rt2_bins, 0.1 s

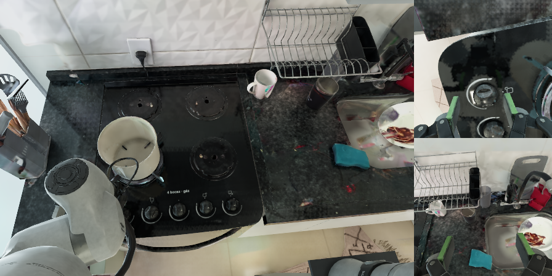R 347 -620 444, 83 1 -56, -1 -100 -2, 85. L 244 194 31, 1 1 -100, 99 -14 0, 62. Camera 81 -6 776, 46 -9 -88, -10 -99 5

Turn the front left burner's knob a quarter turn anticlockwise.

0 128 128 128 128 128 128 2 128 128 126 128 128 128 71
